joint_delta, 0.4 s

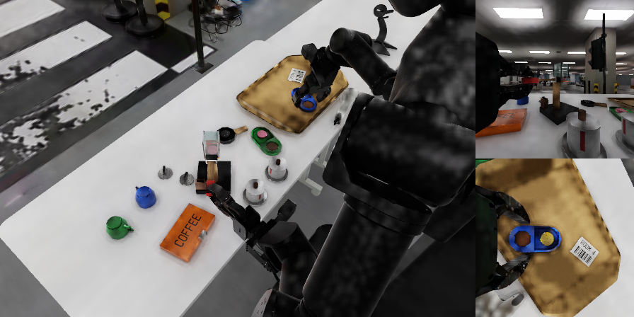R joints -17 -6 -27 -84 -26 79 -27, 407 -409 12, 21 -14 -97, -53 -85 1, 83. L joints -1 40 -66 -94 -36 44 54, 371 185 129, 99 -13 1, 1 -1 -100, 16. Camera 5 535 918, 38 -48 -79, -78 -62 0

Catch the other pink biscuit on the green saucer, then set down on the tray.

R515526495418402557390501 L500500500500500500500498
